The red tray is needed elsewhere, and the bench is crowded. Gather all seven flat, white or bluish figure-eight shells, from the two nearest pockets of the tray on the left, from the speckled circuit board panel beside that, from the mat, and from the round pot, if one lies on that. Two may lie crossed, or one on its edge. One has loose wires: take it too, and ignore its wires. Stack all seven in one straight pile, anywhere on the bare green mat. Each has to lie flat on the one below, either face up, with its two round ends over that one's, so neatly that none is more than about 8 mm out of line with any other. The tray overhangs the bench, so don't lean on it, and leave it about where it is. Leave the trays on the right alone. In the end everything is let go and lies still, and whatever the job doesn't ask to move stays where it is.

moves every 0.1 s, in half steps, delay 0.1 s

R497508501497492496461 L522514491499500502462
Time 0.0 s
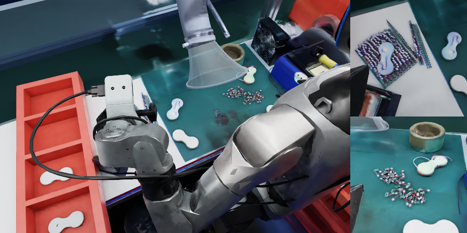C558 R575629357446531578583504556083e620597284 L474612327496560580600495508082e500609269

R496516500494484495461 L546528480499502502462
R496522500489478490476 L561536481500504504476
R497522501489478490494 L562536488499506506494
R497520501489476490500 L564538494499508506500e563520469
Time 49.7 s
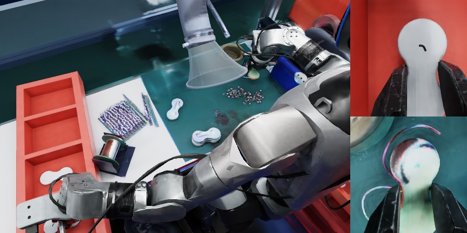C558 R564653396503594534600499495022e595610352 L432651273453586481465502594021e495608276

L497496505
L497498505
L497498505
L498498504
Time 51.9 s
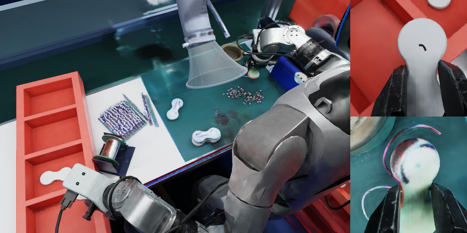C558 R564653397503594534600499495022e595610352 L454638289434569530544503590021e519608253

L560492546508540515490
L558494545508542515490
L559496543507542513490
L560498541505542512490
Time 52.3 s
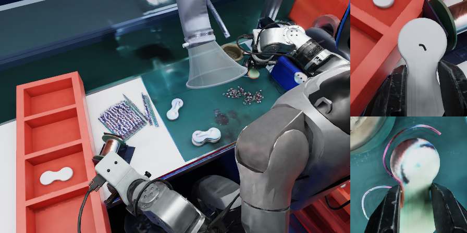C558 R564653397503594534600499495022e595610352 L465638297440564548564502577021e526605248

L557500542504542509490
L555502541504542509490
L555504538504540506490
L554506536502542505490
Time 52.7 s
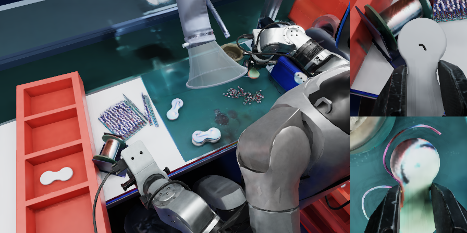C558 R564653397503594534600499495022e595610352 L475637306453559566583502556021e530602246

L551508532499542502490
L550510530497542501490
L547514523494540499490
L545514522494542499490
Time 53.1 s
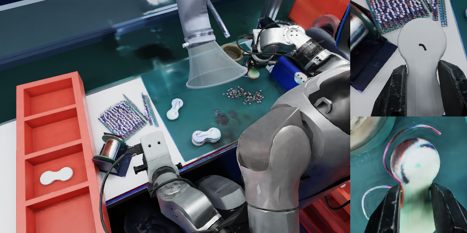C558 R564653397503594534600499495022e595610352 L486638315477558578596502527021e526600245

L542514519491542500490
L540512518491540500490
L538512517489540499490
L537514516489540499490
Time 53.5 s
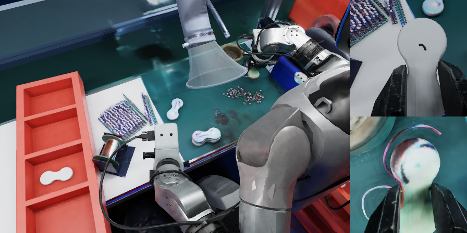C558 R564653397503594534600499495022e595610352 L495639321500561579600503498021e519599246

L535514515488540501490
L534514513488538501490
L534512513488538501490
L532514512486538502490
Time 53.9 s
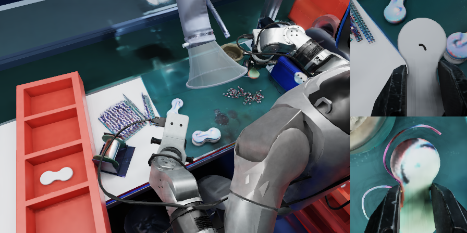C558 R564653397503594534600499495022e595610352 L502640325521566573596503471021e510598250

L531516509485538504490
L530516508487538504490
L528518507487538504490
L527518509487538504490
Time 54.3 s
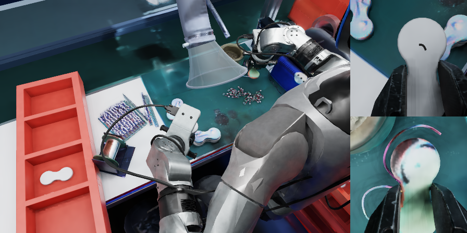C558 R564653397503594534600499495022e595610352 L508641328535570562586503448021e502597255

L527518509486538506490
L528518507486538506490
L526518506485538508490
L524518505487538509490
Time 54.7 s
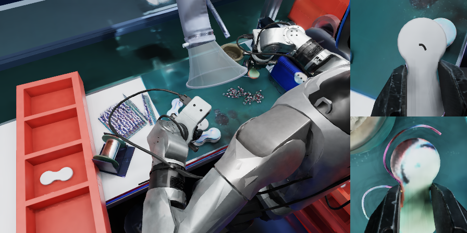C558 R564653397503594534600499495022e595610352 L515642331548576544566502425021e494597266

L522520504487538509490
L522522504488540510490
L518524504487540512490
L518524504489540513490
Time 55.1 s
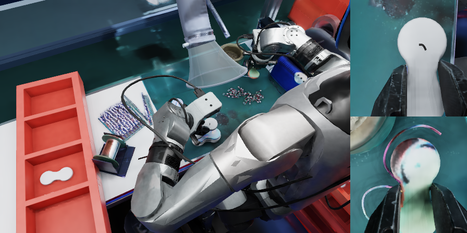C558 R564653397503594534600499495022e595610352 L520644333552581526543501410021e490599275

L515526505491540513490
L510526503494538513490
L504520502496526509490
L499518502498512504490
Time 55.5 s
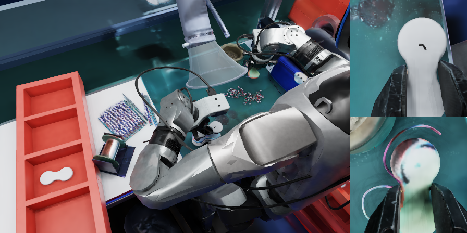C558 R564653397503594534600499495022e595610352 L523648332552585511523498403021e489600282

L496516507
L495514511
L495514511
L495510511
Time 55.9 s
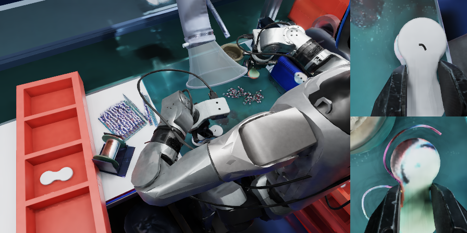C558 R564653397503594534600499495022e595610352 L522650332552585509522498402021e489601283

L496510509
L497510510
L497506510
L496504509
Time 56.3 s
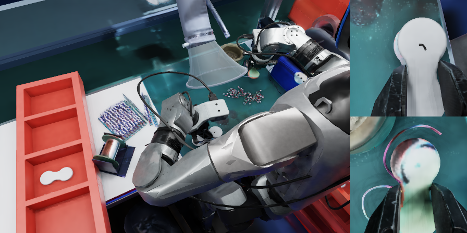C558 R564653397503594534600499495022e595610352 L523652332552585509522498402021e490602283

L496500509
L496500509
L496500509
L496500509
L496500509
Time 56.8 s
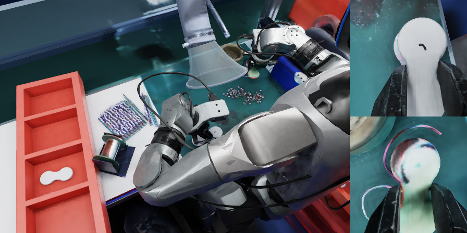C558 R564653397503594534600499495022e595610352 L522652332552585510522498402021e490602283

L496500507
L498500504
hold
hold
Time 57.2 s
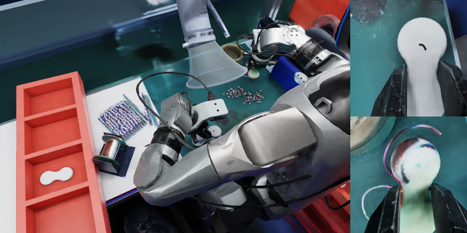C558 R564653397503594534600499495022e595610352 L522652333551585511523499403021e490602283

hold
hold
L502500501500500500521
L500498500500500500521
L500500500500500500516
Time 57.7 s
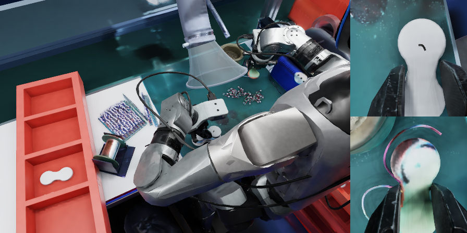C558 R564653397503594534600499495022e595610352 L522652333552585511523499403039e490603283

hold
hold
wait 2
L500486500
L500472500
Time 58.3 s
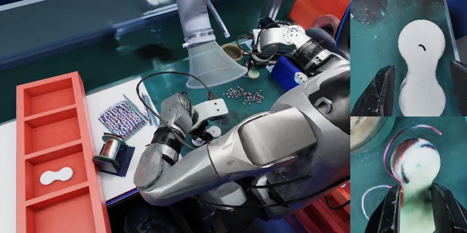C558 R564653397503594534600499495022e595610352 L522651333551585511523499403040e490602282

L493462501501486503500
L487460498500472504500
L467462495500462504500
L450464493502456505500
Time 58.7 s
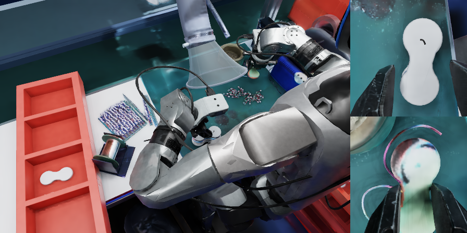C558 R564653397503594534600499495022e595610352 L518645332546587519538500408040e489598278

L435468492502454505500
L428468493504454506500
L449476499503470504500
L447478498504470502500
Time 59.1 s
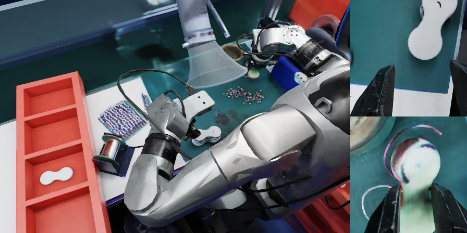C558 R564653397503594534600499495022e595610352 L508641330537588528558502418040e489593272

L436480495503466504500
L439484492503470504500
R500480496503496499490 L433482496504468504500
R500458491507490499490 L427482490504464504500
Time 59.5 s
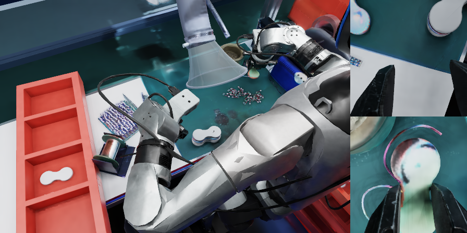C558 R564652397504594534600498495022e595610352 L499639328531588535571503430040e490591268

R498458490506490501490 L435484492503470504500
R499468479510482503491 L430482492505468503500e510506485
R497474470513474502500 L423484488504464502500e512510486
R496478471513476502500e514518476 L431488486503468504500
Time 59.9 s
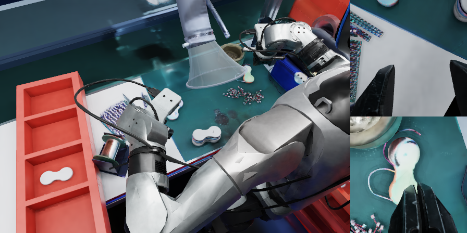C558 R564645394498591541600499507000e597611351 L486636326522588543585505447040e491590265

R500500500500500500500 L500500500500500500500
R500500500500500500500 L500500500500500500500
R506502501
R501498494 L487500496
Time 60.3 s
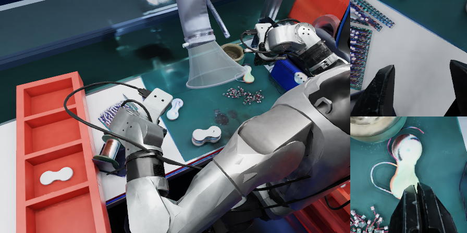C558 R563644393497590543600499509000e597612349 L486636326521587544585505448040e492591264

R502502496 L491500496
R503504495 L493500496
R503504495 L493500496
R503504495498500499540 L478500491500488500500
